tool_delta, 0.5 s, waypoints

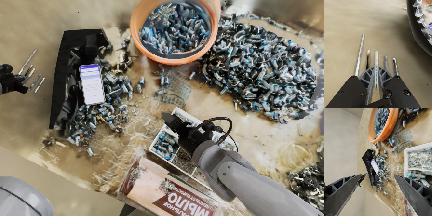R 24 741 193, -54 54 65, 48 83 -30, 77. L -531 935 417, 23 79 57, 91 3 -42, 5. Camera 953, 0 95 30, 100 0 0

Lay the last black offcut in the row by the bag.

R500500500500500500501 L499501502500500500515
